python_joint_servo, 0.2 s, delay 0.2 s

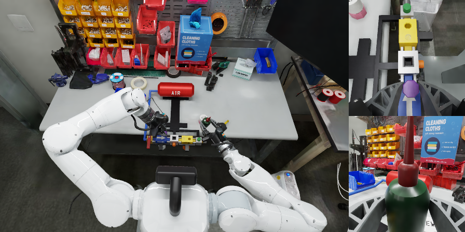R joints 66 16 -99 -127 56 -17 -8, 462 -143 137, 85 53 1, 53 -85 0, 44. L joints -37 -42 36 -101 -64 30 -58, 396 69 105, 0 -47 -88, -100 0 0, 20. Camera -143 2 1061, 56 2 -83, 5 -100 1
right.servo_j([1.158, 0.271, -1.729, -2.223, 0.971, -0.298, -0.137])
right.gripper.move(0.044)
left.servo_j([-0.653, -0.728, 0.635, -1.762, -1.120, 0.520, -1.005])
left.gripper.move(0.020)

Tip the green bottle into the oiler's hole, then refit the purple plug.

right.servo_j([1.221, 0.355, -1.822, -2.299, 0.864, -0.250, -0.183])
right.gripper.move(0.000)
left.servo_j([-0.653, -0.728, 0.635, -1.762, -1.120, 0.520, -1.004])
left.gripper.move(0.000)
